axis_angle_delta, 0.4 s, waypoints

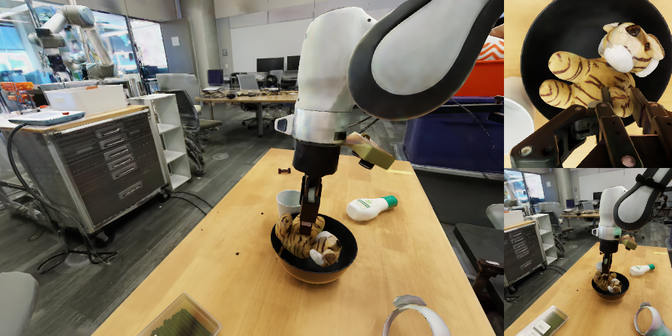R 543 9 107, 4 14 -99, -18 97 13, 20. Camera 482 349 394, 40 -81 -43, -90 -42 -5

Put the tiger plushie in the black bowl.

position: -0.1 0.0 -1.7; rotation: -0.84 -0.31 -0.44 0.2; gripper: 0.0
